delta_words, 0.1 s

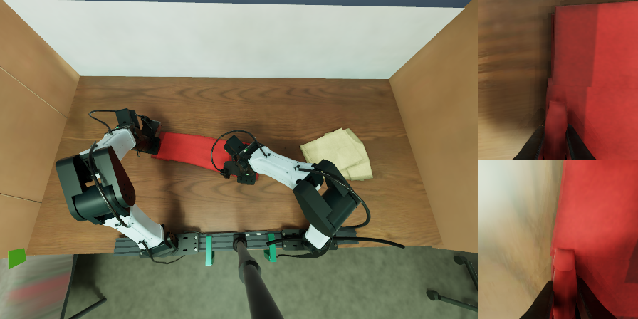R 55 764 188, 3 100 -3, 15 3 99, 12. L -334 762 311, -3 96 26, 98 8 -19, 12. Camera 785, 3 95 32, 100 -4 0

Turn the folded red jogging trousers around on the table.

R right 7 up 6 away 9 ccw 9 tipleft 1 close 12 L left 7 up 3 near 51 tipnear 1 ccw 10 tipleft 1 close 12
